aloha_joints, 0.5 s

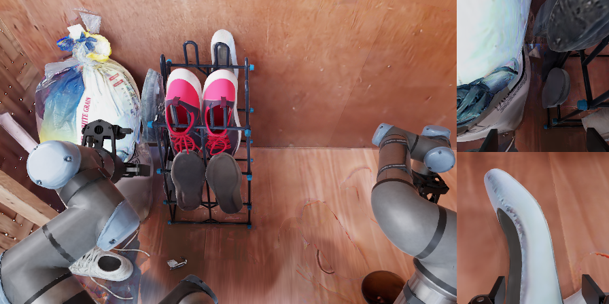R joints -117 -130 -74 -95 76 162, 440 -658 61, -52 -1 -86, 9 99 -6, 77. L joints -44 -54 -110 -86 69 42, 378 272 411, 48 -1 -88, -1 -100 1, 88. Camera -3 0 1065, 56 1 -83, 3 -100 0
[-0.763, -0.939, -1.928, -1.495, 1.211, 0.734, 1.00, -2.040, -2.260, -1.284, -1.658, 1.328, 2.831, 0.88]

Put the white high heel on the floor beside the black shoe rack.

[-0.763, -0.939, -1.928, -1.495, 1.211, 0.734, 1.00, -2.049, -2.261, -1.335, -1.606, 1.324, 2.823, 0.43]
